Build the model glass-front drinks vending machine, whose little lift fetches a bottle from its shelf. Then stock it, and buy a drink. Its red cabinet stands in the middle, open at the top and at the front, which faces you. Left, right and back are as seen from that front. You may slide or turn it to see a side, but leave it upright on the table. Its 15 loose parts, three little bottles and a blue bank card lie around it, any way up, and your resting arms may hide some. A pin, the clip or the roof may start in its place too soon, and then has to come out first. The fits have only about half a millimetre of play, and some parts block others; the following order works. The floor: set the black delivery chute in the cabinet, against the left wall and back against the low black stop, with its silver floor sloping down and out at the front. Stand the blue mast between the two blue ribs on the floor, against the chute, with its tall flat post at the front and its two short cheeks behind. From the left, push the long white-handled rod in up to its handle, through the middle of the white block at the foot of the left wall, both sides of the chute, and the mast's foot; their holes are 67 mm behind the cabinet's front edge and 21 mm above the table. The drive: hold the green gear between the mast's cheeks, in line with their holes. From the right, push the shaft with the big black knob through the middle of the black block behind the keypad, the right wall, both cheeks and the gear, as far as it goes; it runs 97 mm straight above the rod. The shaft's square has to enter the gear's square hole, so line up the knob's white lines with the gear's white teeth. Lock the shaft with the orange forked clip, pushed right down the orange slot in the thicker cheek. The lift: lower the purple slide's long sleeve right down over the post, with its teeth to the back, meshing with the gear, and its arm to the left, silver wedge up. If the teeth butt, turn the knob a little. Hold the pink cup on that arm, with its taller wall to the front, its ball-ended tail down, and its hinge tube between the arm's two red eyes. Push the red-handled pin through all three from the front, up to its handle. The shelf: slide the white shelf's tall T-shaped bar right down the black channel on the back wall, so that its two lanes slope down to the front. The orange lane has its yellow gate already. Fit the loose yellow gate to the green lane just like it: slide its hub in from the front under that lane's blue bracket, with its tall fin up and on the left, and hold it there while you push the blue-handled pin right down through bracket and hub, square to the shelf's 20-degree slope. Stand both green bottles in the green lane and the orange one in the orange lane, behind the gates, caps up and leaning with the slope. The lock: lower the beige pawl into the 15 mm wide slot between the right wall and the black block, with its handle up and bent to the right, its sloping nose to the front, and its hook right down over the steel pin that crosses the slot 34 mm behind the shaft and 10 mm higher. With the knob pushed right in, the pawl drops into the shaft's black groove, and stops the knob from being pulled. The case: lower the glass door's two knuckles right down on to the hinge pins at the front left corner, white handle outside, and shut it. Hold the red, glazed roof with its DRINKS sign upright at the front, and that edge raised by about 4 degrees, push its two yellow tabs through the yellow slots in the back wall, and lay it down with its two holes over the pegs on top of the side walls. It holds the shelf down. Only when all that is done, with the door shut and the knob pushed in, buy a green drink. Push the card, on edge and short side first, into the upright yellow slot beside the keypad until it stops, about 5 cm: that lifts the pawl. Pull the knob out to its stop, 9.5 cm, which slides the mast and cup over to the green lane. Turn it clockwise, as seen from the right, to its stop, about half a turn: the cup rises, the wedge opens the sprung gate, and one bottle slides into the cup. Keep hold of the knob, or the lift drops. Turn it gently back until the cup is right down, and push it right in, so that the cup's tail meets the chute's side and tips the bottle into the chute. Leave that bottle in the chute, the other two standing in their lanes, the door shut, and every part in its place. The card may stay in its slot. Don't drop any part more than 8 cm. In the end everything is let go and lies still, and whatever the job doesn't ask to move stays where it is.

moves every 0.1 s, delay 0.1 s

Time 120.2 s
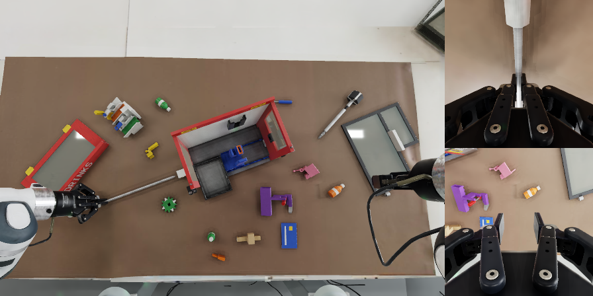C582 R590639248500600500600500505040e605582130 L398717231554584497468524592008e393584147

L502500503
L502500503
L502500502
L502500502
L502499501
L502499500
L502498500
